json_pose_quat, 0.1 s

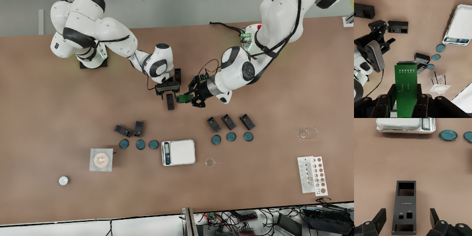R 298 -65 58, 59 2 -81, 7 -100 3, 74. L 369 31 384, 9 -60 -79, 99 15 0, 34. Camera 584 -39 1525, -11 1 -99, 7 100 0
{"right": {"position": [0.298, -0.065, 0.058], "rotation": [0.004, 0.950, 0.038, 0.309], "gripper": 0.074}, "left": {"position": [0.369, 0.031, 0.384], "rotation": [0.246, 0.618, 0.716, -0.210], "gripper": 0.034}}

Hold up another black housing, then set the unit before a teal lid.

{"right": {"position": [0.304, -0.058, 0.041], "rotation": [-0.008, 0.954, 0.031, 0.299]}, "left": {"gripper": 0.000}}
